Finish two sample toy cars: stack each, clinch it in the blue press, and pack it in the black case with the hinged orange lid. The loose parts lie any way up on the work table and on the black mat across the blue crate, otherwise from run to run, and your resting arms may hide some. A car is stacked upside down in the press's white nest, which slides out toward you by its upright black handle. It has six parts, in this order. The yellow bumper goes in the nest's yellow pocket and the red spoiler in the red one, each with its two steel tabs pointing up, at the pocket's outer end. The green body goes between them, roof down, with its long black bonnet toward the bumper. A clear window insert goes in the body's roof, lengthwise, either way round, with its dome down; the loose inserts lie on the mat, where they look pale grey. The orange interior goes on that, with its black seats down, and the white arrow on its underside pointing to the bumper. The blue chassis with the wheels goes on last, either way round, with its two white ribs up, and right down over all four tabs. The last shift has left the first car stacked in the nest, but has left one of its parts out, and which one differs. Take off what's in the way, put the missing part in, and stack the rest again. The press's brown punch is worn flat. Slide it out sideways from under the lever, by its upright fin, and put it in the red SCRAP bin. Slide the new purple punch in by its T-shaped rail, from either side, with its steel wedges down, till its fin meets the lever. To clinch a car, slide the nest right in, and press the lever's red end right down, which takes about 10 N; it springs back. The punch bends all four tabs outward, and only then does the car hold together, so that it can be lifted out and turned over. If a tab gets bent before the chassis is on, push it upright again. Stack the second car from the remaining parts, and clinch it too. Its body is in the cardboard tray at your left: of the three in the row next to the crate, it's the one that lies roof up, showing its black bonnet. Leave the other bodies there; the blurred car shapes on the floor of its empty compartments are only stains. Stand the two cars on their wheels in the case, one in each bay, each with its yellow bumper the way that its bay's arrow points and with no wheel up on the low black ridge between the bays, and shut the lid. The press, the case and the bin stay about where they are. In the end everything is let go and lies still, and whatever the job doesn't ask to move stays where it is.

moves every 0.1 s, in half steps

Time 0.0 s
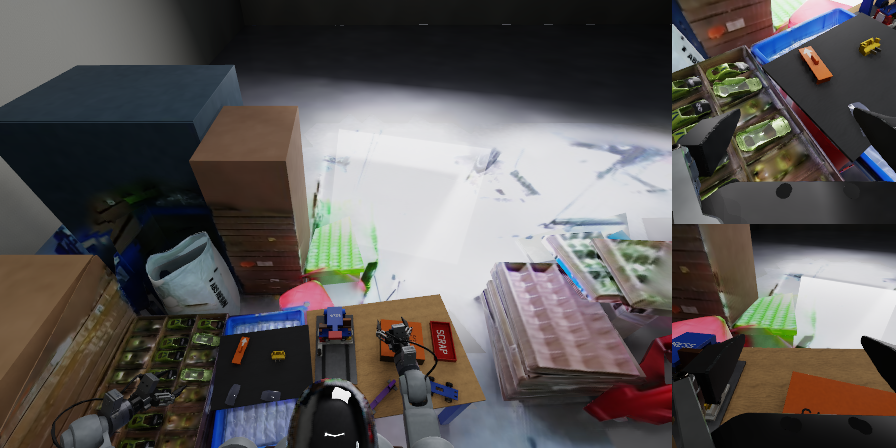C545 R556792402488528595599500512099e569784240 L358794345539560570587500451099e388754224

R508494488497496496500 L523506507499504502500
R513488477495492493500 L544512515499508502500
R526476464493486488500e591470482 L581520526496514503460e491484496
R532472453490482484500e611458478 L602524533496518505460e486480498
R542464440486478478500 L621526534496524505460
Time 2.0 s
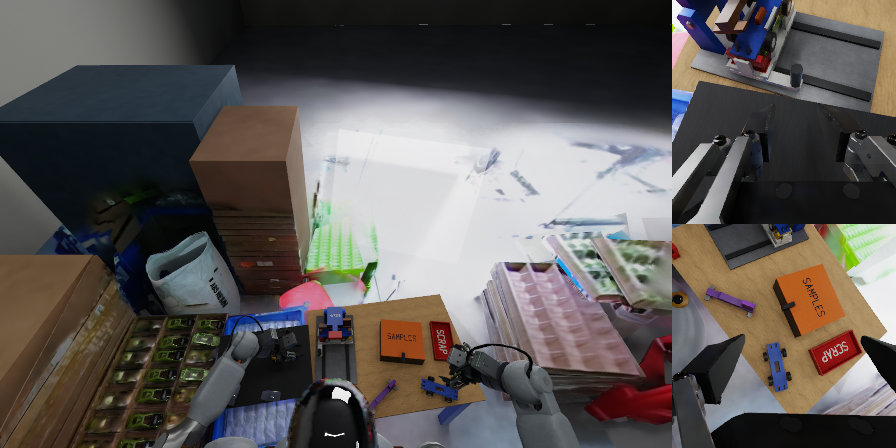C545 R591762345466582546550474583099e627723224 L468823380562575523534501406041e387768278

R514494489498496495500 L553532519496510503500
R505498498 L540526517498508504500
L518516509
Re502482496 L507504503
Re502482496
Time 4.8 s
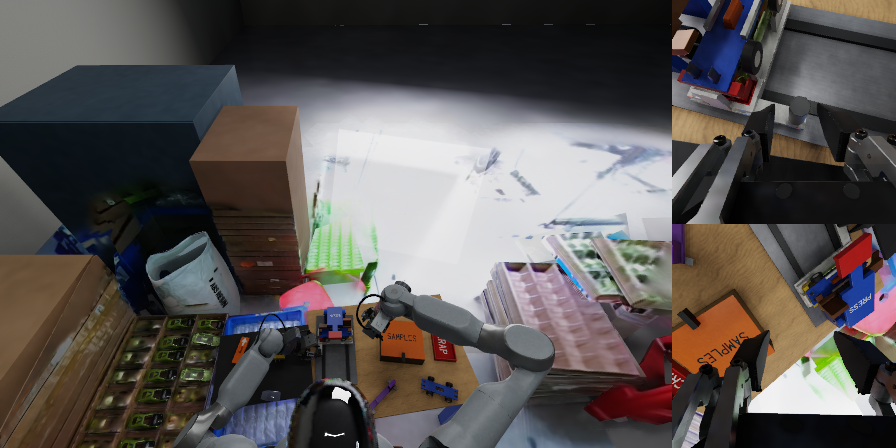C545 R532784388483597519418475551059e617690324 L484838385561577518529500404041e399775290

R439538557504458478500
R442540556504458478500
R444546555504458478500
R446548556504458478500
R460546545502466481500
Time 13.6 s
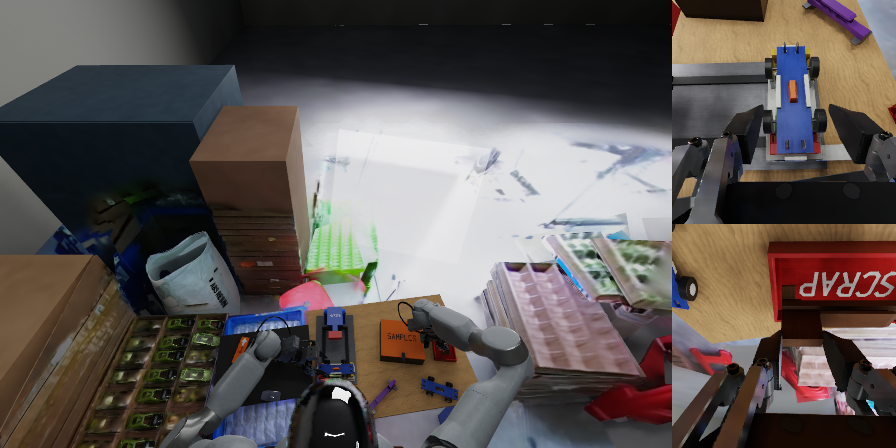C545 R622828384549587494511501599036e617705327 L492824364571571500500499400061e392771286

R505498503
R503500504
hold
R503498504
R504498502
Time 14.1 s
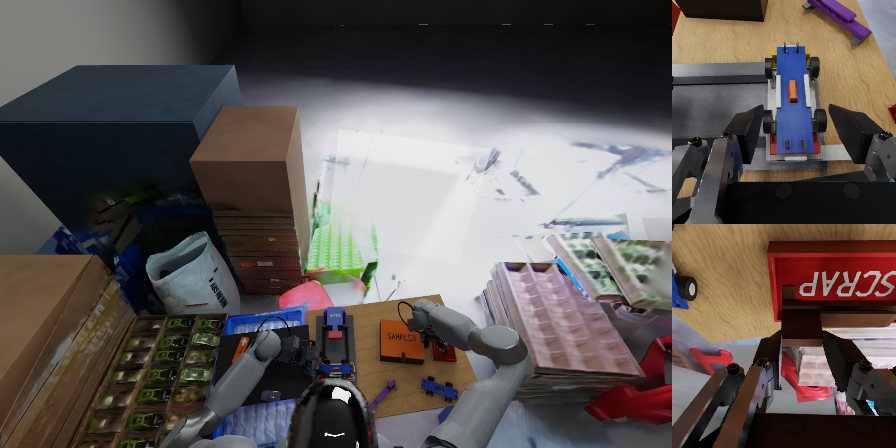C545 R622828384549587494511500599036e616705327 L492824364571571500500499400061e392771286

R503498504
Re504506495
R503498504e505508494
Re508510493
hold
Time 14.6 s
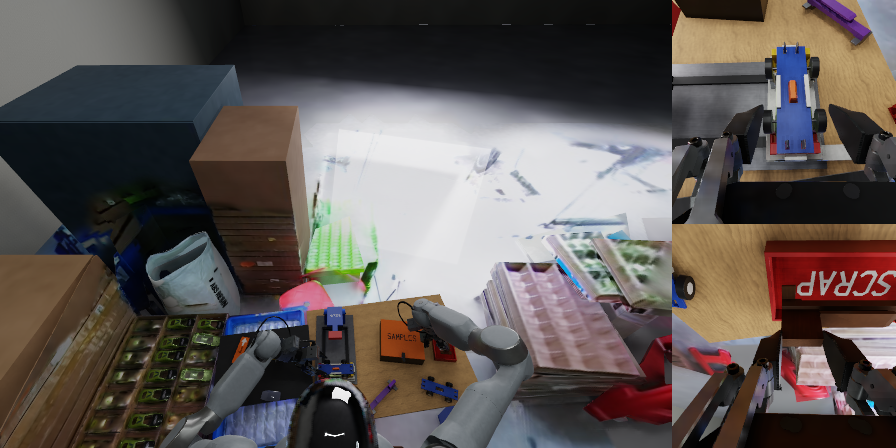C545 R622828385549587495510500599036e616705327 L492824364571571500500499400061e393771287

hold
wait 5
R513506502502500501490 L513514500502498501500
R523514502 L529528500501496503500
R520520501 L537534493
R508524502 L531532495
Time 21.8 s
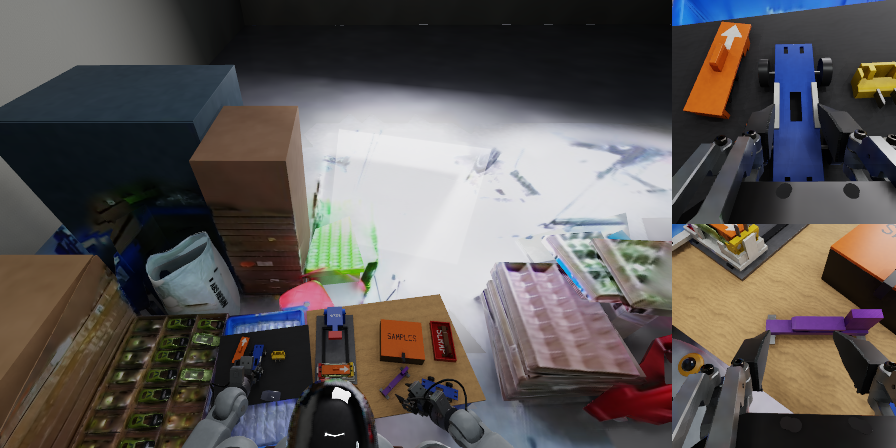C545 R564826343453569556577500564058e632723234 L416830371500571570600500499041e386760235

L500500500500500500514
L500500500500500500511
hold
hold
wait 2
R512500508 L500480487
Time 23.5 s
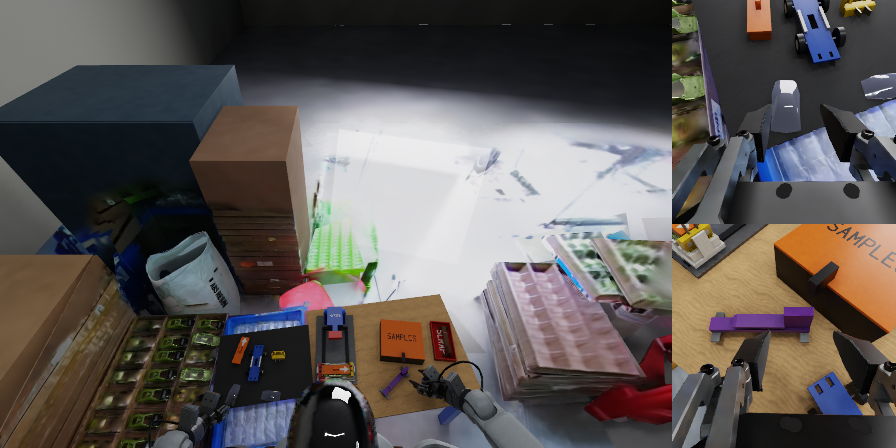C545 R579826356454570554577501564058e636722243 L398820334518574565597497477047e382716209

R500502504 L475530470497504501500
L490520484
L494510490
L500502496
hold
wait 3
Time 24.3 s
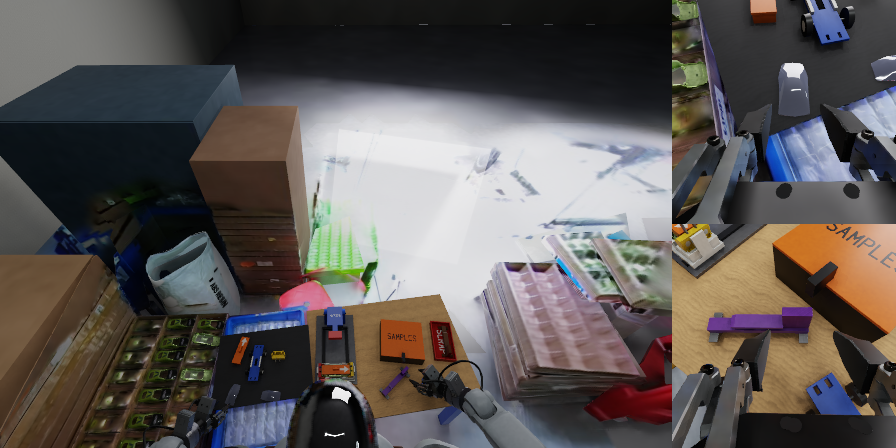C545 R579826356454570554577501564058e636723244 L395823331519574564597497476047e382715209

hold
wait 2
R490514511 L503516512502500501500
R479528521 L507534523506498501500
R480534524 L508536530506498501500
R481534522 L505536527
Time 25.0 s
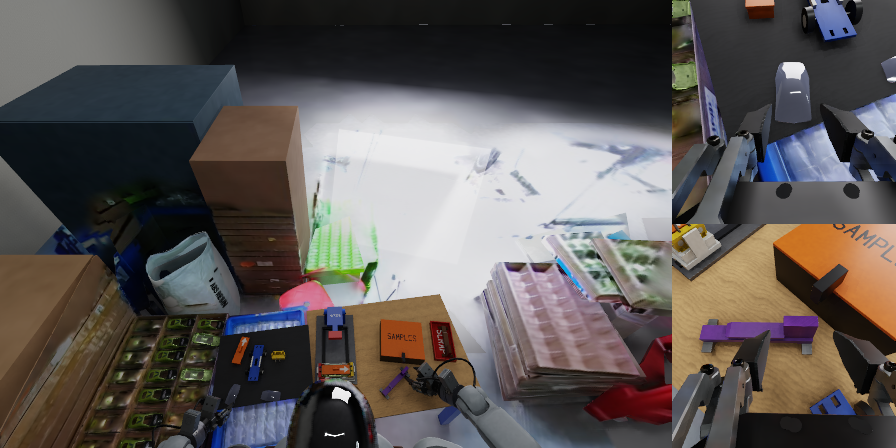C545 R575831360453570554576501565058e635729247 L397829335518573566597498477047e380720213

R486528520 L503526526
R489522514 L502520519
R492518512 L501514516
R494516508 L500512513
R498510504500502500468 L498506508501500498467
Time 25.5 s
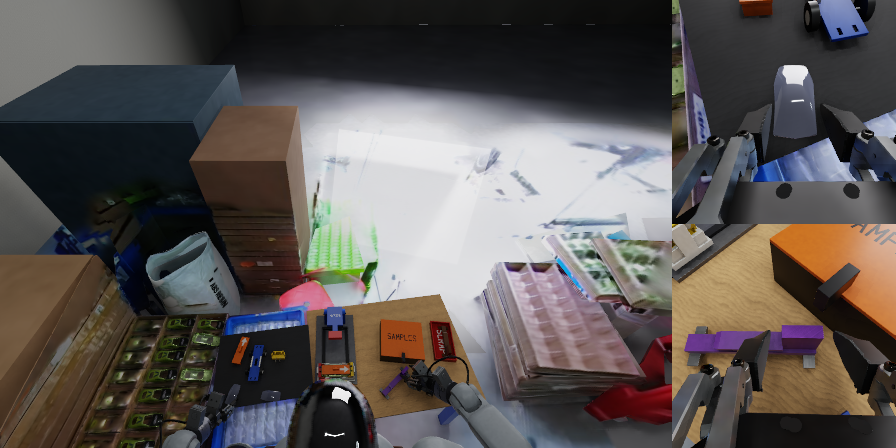C545 R573835363453570554576501564053e632736248 L398833339518573566597498477041e377724217

R500504500500502500468 L498502504501500498467
R501502498498500499478 L498500504502498501478
R501504498498500499491 L498498504502498501489
R501504498500500500491 L501498503500500500489
R501502498500500500491 L501498503500500500489
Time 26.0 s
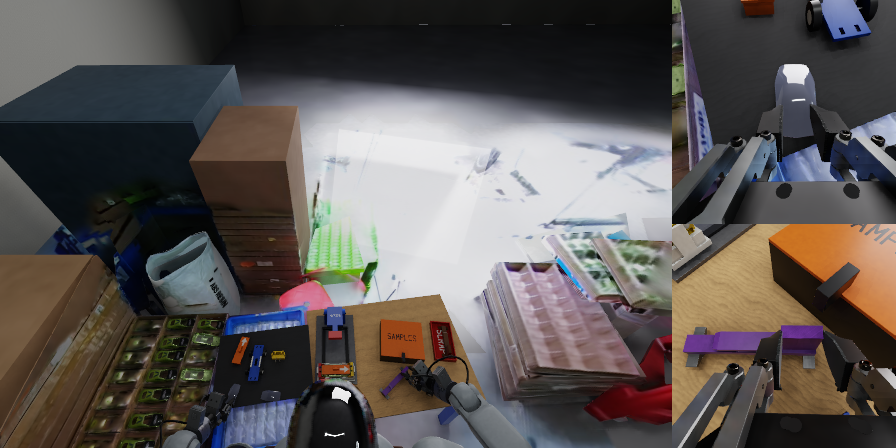C545 R573835363454570554577501564036e632736248 L398833339517572567597498477026e378724217

L499500502
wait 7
R501488498 L500484500
R501472498 L500470500
R495444491501508503490 L502462501
R491420487504514506490 L503462499
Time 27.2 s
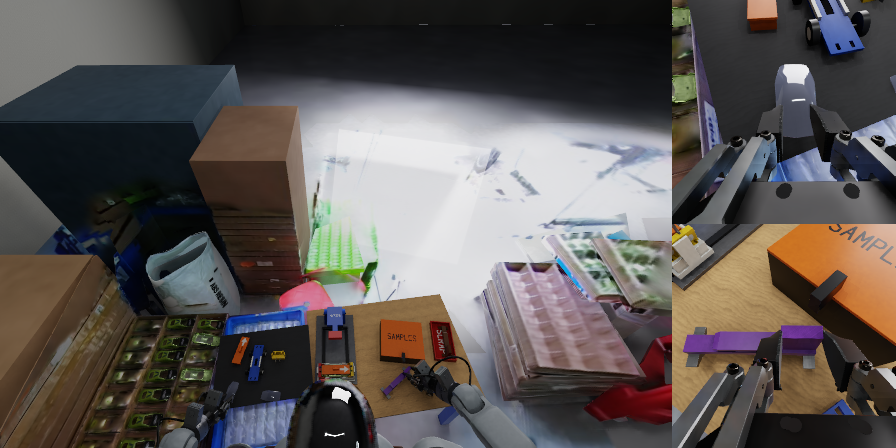C545 R574829361456570556580503560036e633732246 L397828339517572567597498477026e378722216

R470404483505526513490 L503476499
R458392491505538518490 L504492497
R439420539502540519490 L502500496
R433452592499538520490e467608531 L502500496
R432476618496534518490e455642569
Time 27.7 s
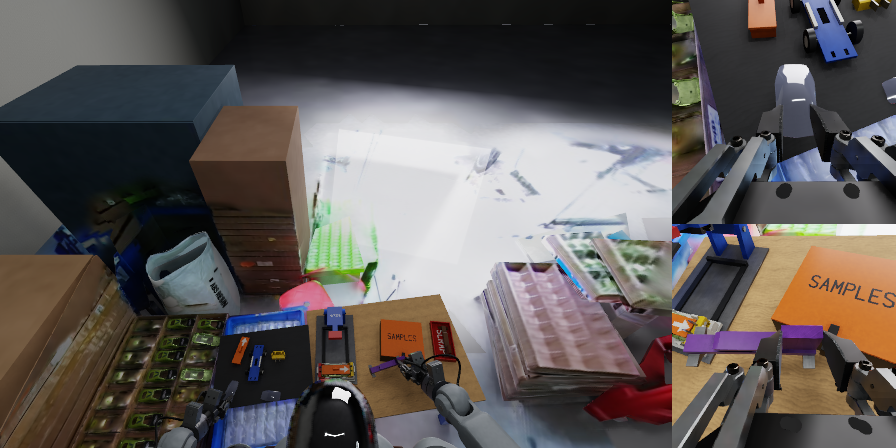C545 R564814370469566568595515528036e628739243 L398826339517572567597498477026e379721215

R433492621491532518490
R439502622484528510490
R443504623479524507490e435600653
R441498622475514497490e486512713
R452502617469508481490
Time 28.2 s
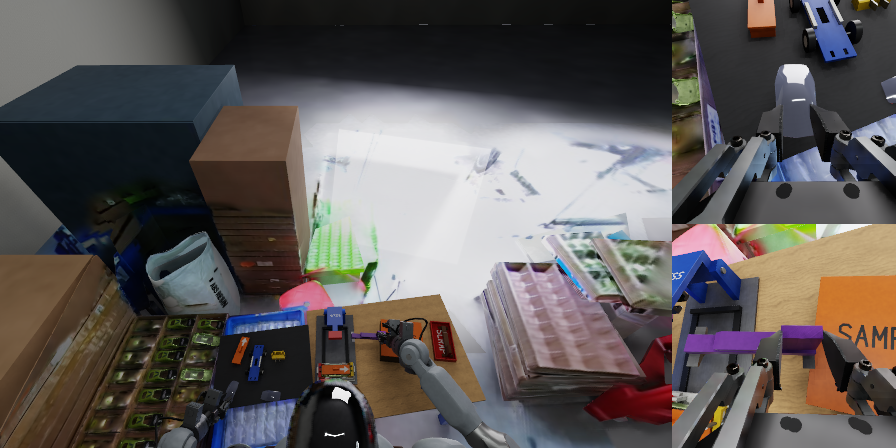C545 R549817398481580557597522502036e615762278 L398826339517572567597498477026e379721215

R465500590474500467490
R472498567480494464490e476422679
R473498538487494472490e473442620
R474494525495498482490
R464496509499500493490
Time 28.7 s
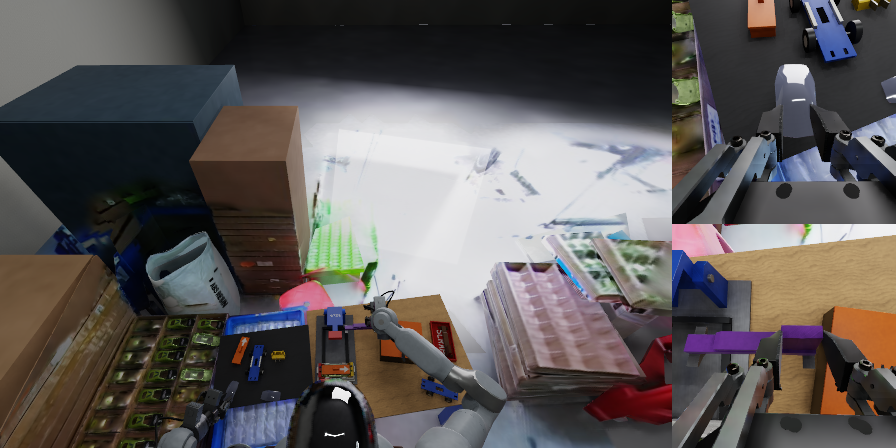C545 R541818409499589545600500502036e608752313 L398826339517572567597498477026e379721214

R462492506e484480537
R467490504e496468536
R477490507
R482492505
R480494504e499472526
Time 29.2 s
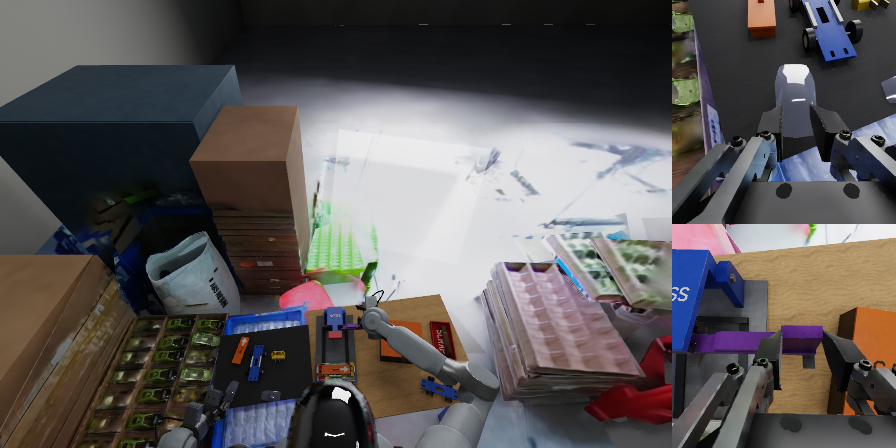C545 R534817409499590545600500502036e606749319 L398826339517572567597498477026e379721214

R488492506e503470521
R501492507
R505494504
R504494506
R502494505
R502494505
R502494505
R502494505
R502494505
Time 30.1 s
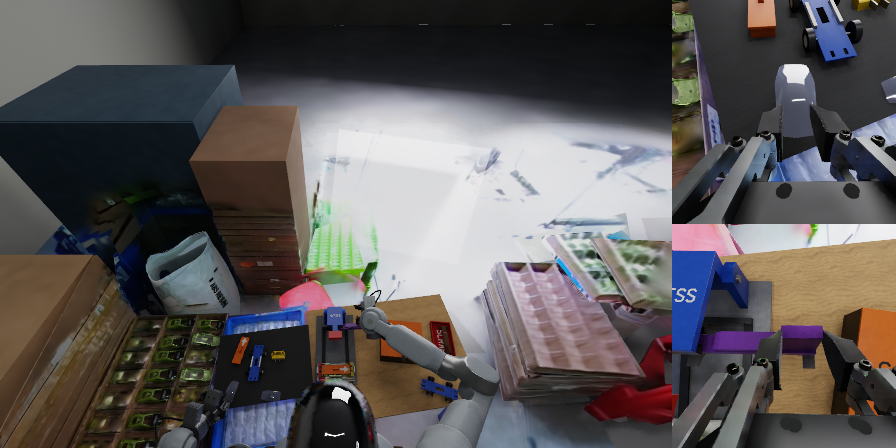C545 R533817409499589545600500503036e606746321 L398826339517572567597498477026e379721214

R502494505
R501496503
hold
hold
R499492502
R499488502499502502490
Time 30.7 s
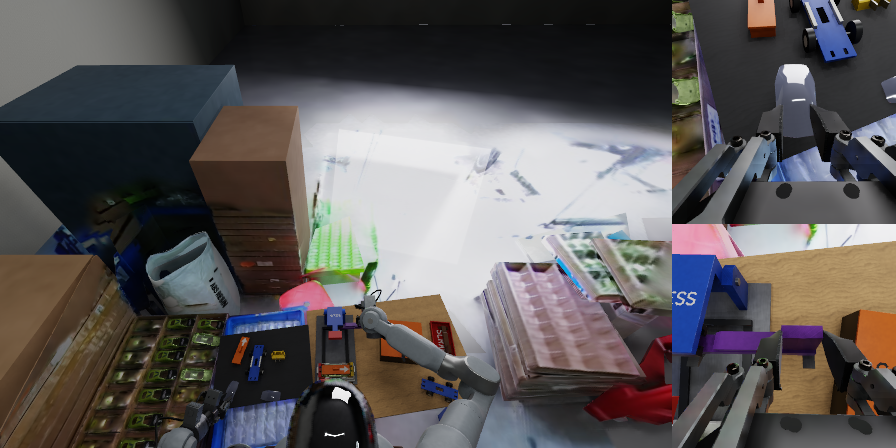C545 R533816410499589545600500502036e606745322 L398826339517572567597498477026e379721214

R497486501e508468515
R495486502e511460519
R492492503
R487498500
R482498500
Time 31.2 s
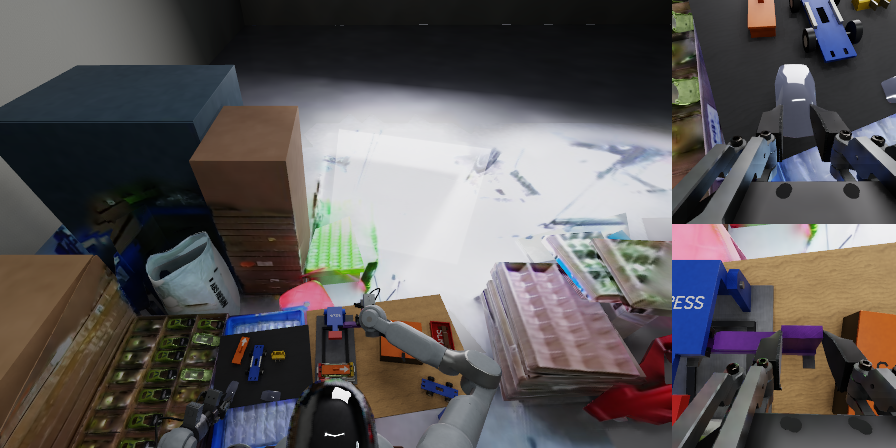C545 R532815410499589545600500501036e607740324 L398826339517572567597498477026e379721214

R482498500e498474519
R482498500e499468521
R488496501
R490498502
R493498501
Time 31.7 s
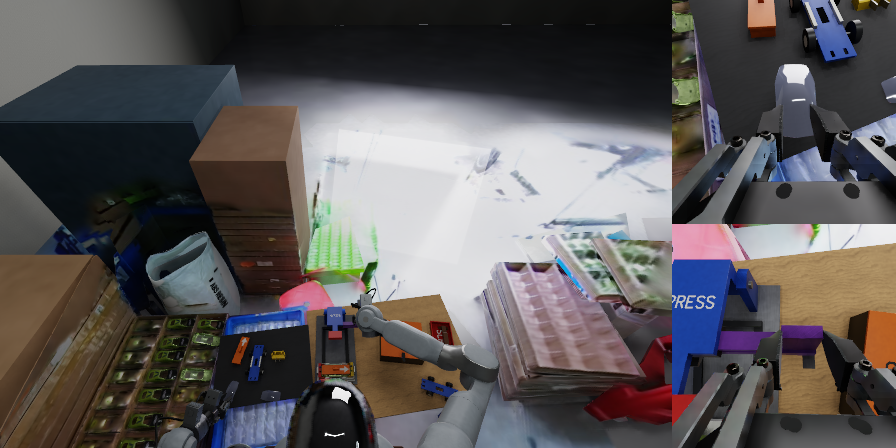C545 R529815410499589545600500501036e605737328 L398826339517572567597498477026e379721214

R496498500
R496498500
R497498501
R497498501
R497498501
R497498501
R497498501
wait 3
R482498500
R464498500
R453498500
R460498501e475490524
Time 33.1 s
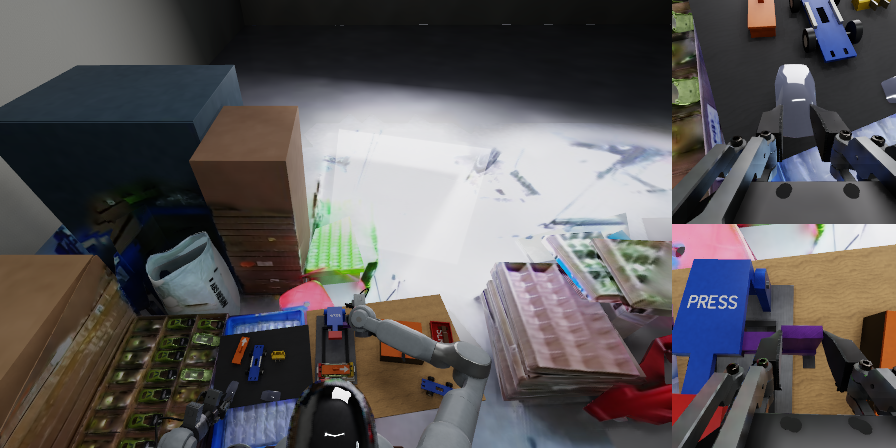C545 R522814410499590545600501501036e601738330 L398826339517572567597498477026e379721214

R475498501e487482518
R480498504501500503490
R476498504
R477496502
R485498499
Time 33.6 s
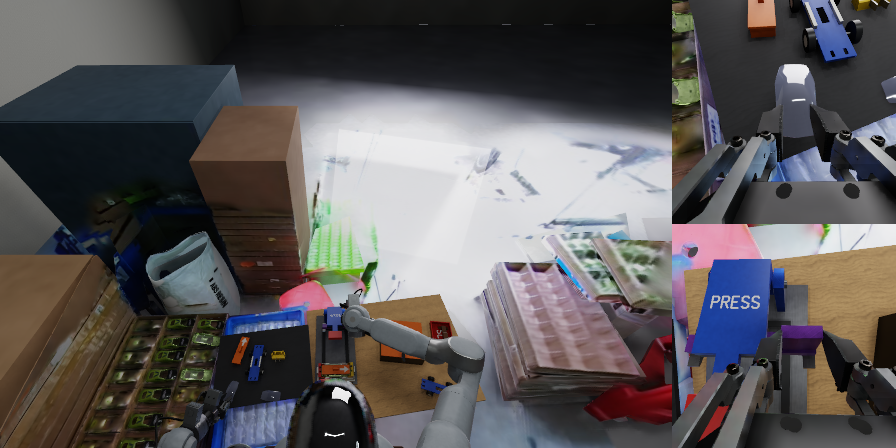C545 R517815409498590544600501501036e598736334 L398826339517572567597498477026e379721214

R488500501e492484512
R486500502e490482515
R486498502
R487498500
R487500500
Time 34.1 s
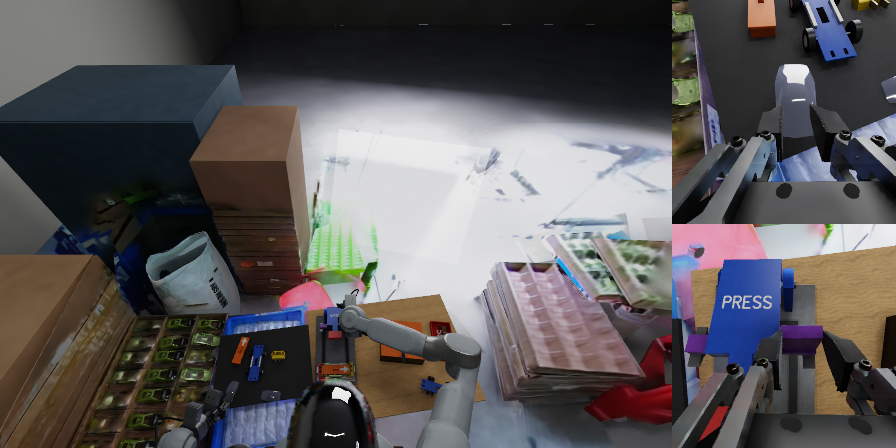C545 R514815409498589545600502501036e596734336 L398826339517572567597498477026e379721214

R493500501
hold
hold
hold
R497500501500500500514
R497500501500500500511
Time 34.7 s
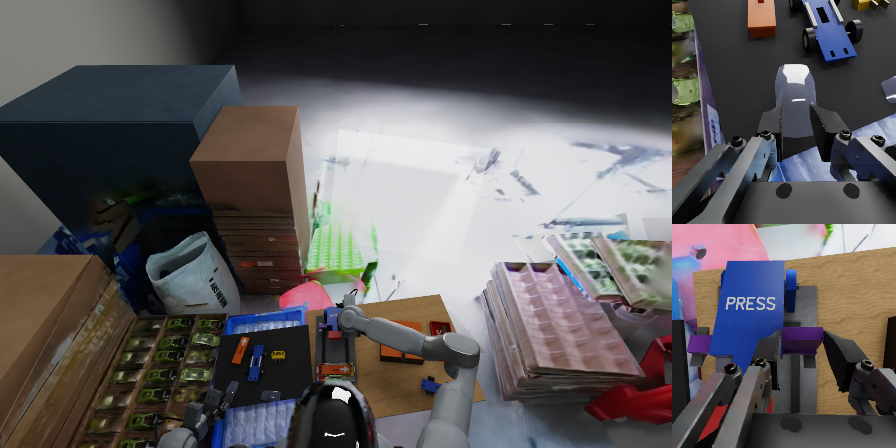C545 R513814410498589545600502501041e595734336 L398826339517572567597498477026e379721214

R498500499500500500508
R505504498
R504504497
R504506497
R504506495
R505490489 L504478511505504509490
R506476483 L507456521507506519490
R503456475 L520428536514510531490
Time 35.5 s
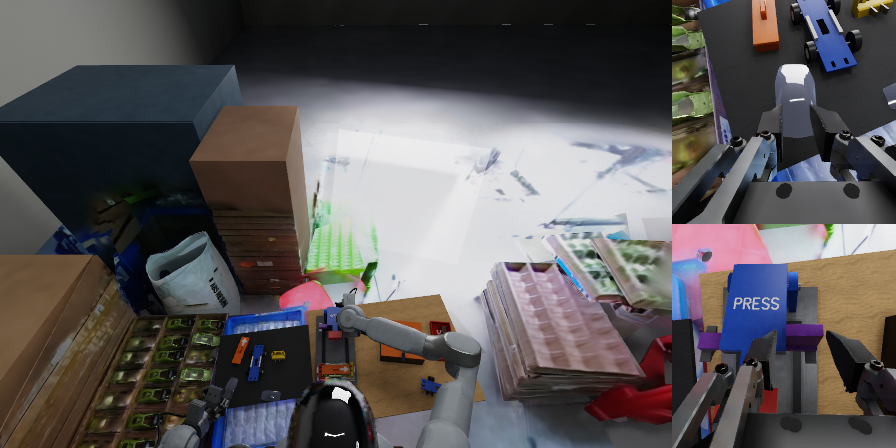C545 R513810408498589545600502501046e597733336 L398820342511571569596510475026e379719214

R505446467 L531410546519514538490
R501458474509486504500 L545406550522518537490
R501476485515474510500e560476467 L548410552523520540490
R509492482514470511500e569476458 L551418551526522539490
R509492482515470510500 L555426547527522535490e482506529
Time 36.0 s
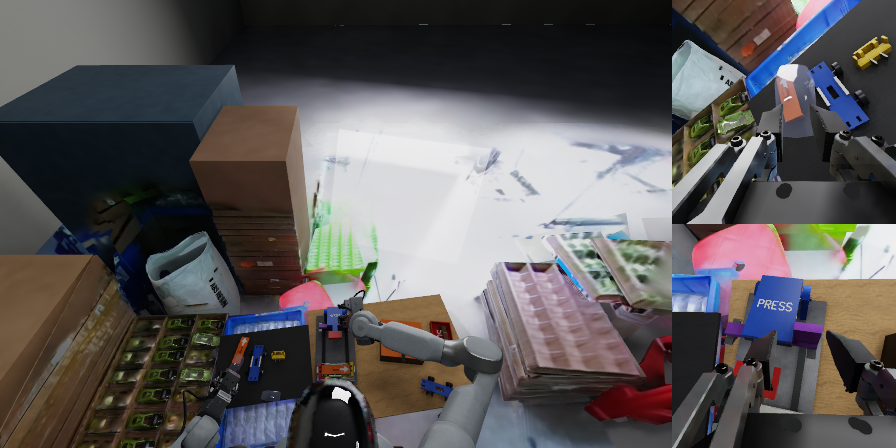C545 R512800405482582554598509519046e608728329 L406797355498556583580551467026e375717219

R510492480515470510500 L554436544527522535490e478510536
R506494478514470511500 L554440544530522534490
R511496481514470511500 L555446542530522534490
R511496481514470511500 L552454540530522534490
R515498483513472511500 L552458540531522533490
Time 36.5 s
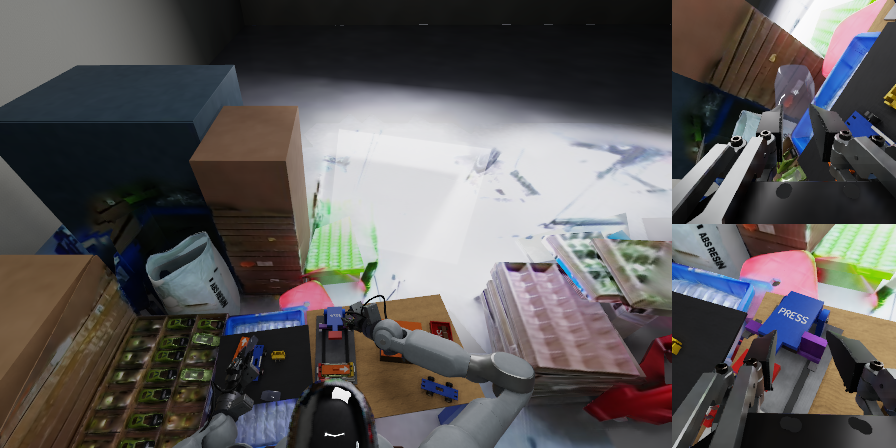C545 R512794403456568558586515548046e622724316 L420781366502530595551582474026e368719233

R514498485513472511500 L549466537531520533490
R515496487515474510500 L549468537534522532490
R520498492515474510500 L547470536534522532490
R518500491514472511500 L543476534533520534490
R522500495514474511500 L545476535534520532490
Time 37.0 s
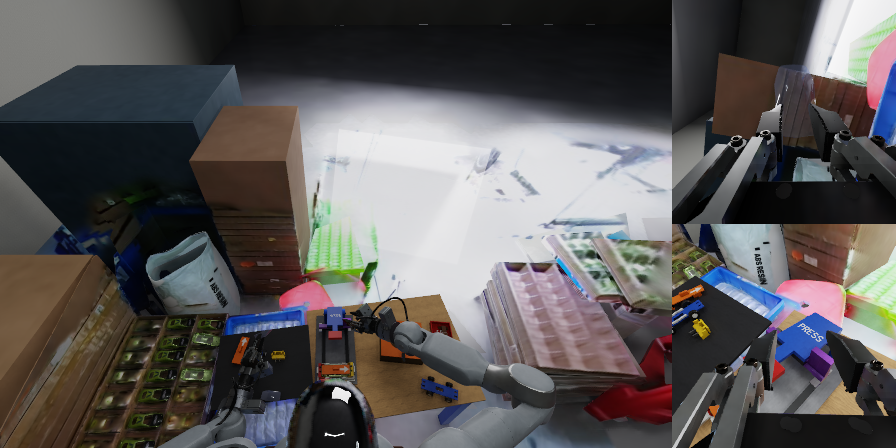C545 R512789401432552552567514573046e629721307 L434771375517501598520598496026e365727248

R522502495513476511500 L543482534534520530490e520570501
R521500497515476510500 L543484534534522530490e522568506
R521498499515474510500 L542490533533520529490
R521500497514474511500 L542490533534520530490
R521498501515474510500 L544492532534522530490
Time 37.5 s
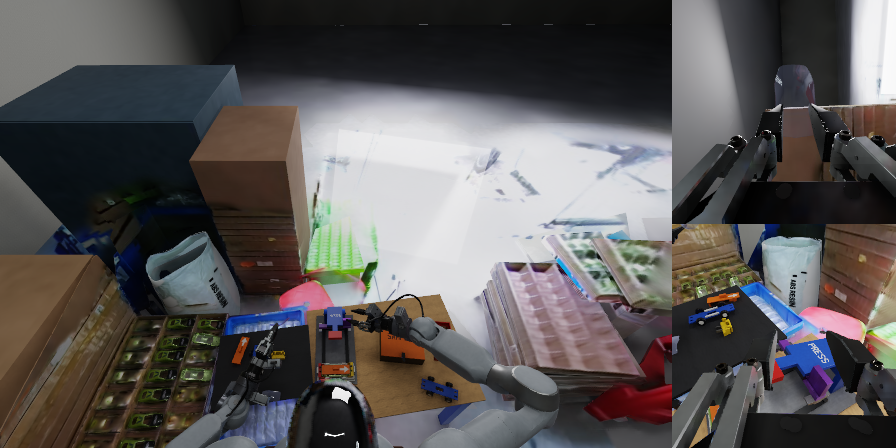C545 R514784399415535538543507590046e629721305 L448766383541477588495596528026e370743252

R516500499515474510500 L542494533534522530490
R514496502514474511500 L542498532534522530490
R514498502514474511500 L543500530534522532490
R512496508515478510500e478530523 L543502530534522532490
R507500508514482509500e475532524 L542502529533522529490
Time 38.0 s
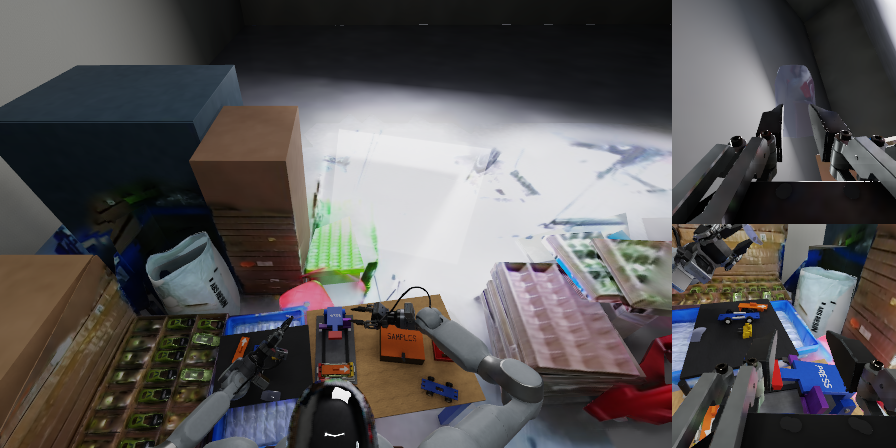C545 R515780398404520519518495598046e625726311 L462764388567466566480577560026e375754265

R504500506510486507500 L542506527532522531490
R502504505506488505500 L542508527534522532490
R500504504505490504500 L542510527532522531490
R500506504505492504500 L543512525531522533490
R503506504 L544512524530522534490
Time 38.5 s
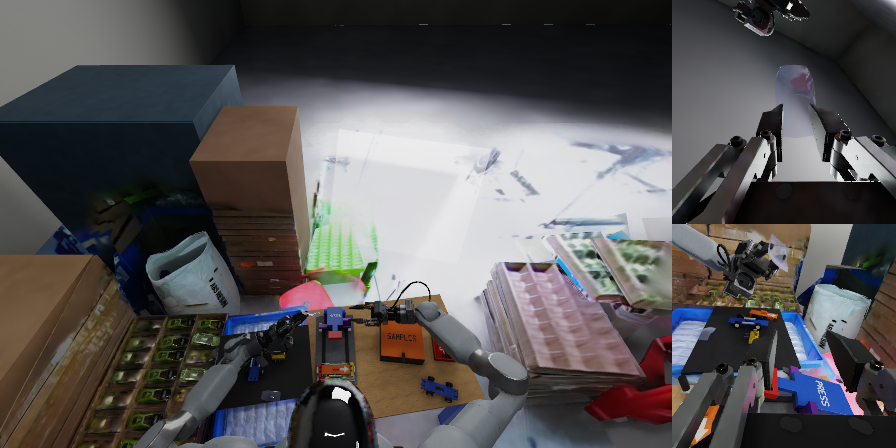C545 R514779398401514509507488599046e620729316 L476766393588474539477548585026e380760283

R505510504 L544512524528522534490
R504508500 L543516521528522534490
R503506499 L543518521530522534490
R503506499e500514491 L544518519529522536490
R503506499e500514491 L544516519527522535490
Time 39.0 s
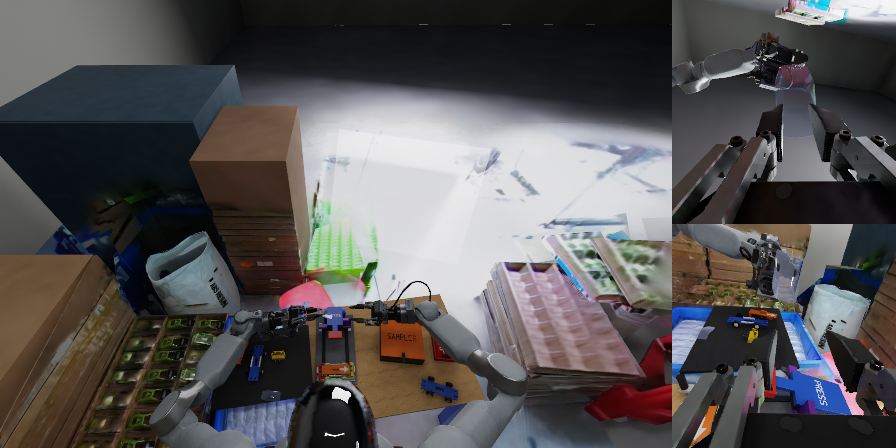C545 R514779398401514509507488599046e619731316 L489771396599498514487516598026e386757302

R503506499 L543518516526522537490
R501508498 L542522514526520539490
R501508498 L535518510521516535490
R501508498 L532516507517514530490
R503508499 L529516505516514528490
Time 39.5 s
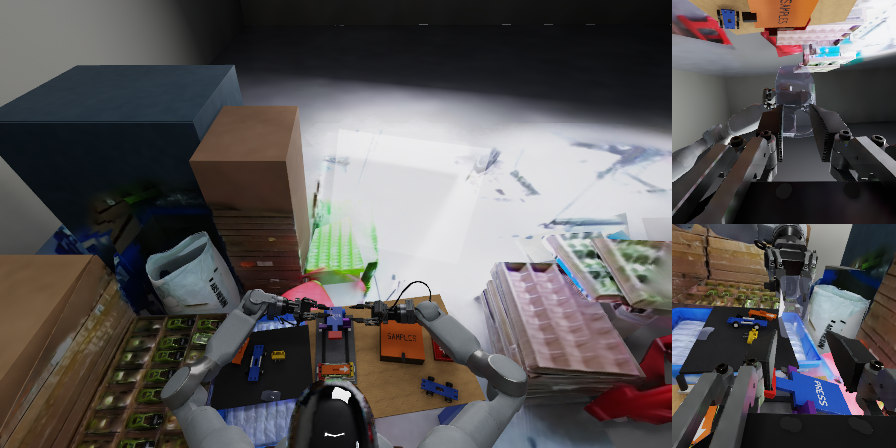C545 R514779399401514509507488599046e619731316 L498777398596528500502494600026e390750316

R503508499 L530514503515514525490
R501508498 L516508503508508515490
R501508498 L504502502
R503508499 L496504503
R503508499 L496502503
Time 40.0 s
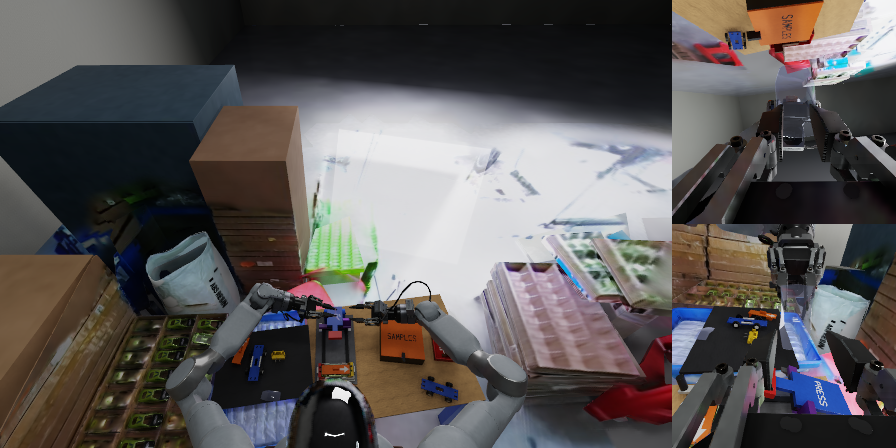C545 R514779399401514509507488599046e619731316 L502778399593536497508489599026e393748321

R503508499 L496502503
R503508499 L497502501
R501508498 L497502501
R501506498 L497502501
L497502501
L497502501
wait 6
R482508500496502503500
R464518500495504506500
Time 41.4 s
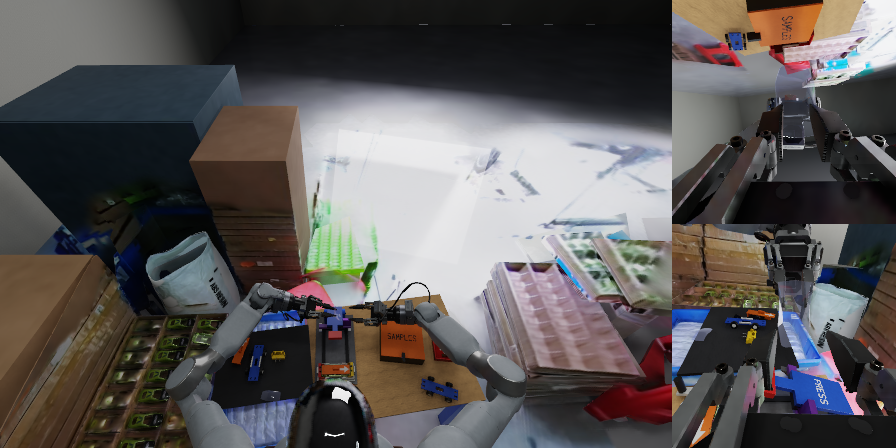C545 R512781399401513511510490599046e619732316 L502778399593537497508489599026e393748321

R454518498496502505500
R456512499
R465502503
R470502501e488520503
R479502501e491518500
